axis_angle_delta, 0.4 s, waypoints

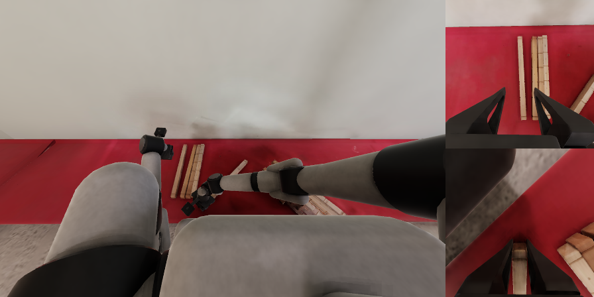R 325 165 17, -19 16 -97, 65 76 -1, 24. L 521 342 211, 58 -1 -82, -3 -100 0, 53. Base. Camera 65 60 717, 70 0 -72, 0 -100 0

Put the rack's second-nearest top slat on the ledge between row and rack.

right rotation: -0.44 0.79 -0.44 0.1; gripper: 4.6
left position: -0.1 0.0 0.0; rotation: 0.89 0.29 0.34 0.6; gripper: 5.4
base: 0.0 0.0 0.0
